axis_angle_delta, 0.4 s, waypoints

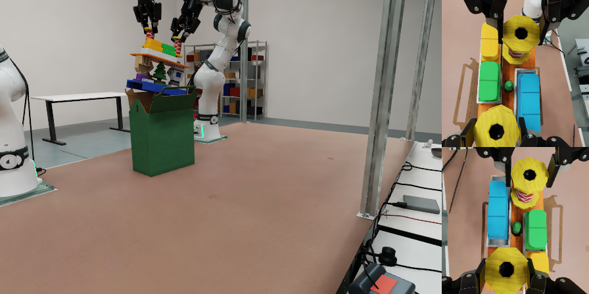R 177 -48 544, -1 16 -99, 100 -9 -2, 49. L 213 64 520, -11 -48 -87, -99 8 8, 52. Camera 1120 -907 397, -57 79 -24, 81 58 0

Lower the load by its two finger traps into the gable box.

right position: 0.3 0.3 0.3; rotation: 0.74 0.66 -0.13 0.5; gripper: 0.9
left position: -0.2 -0.1 0.3; rotation: -0.34 -0.94 -0.03 2.4; gripper: 1.2
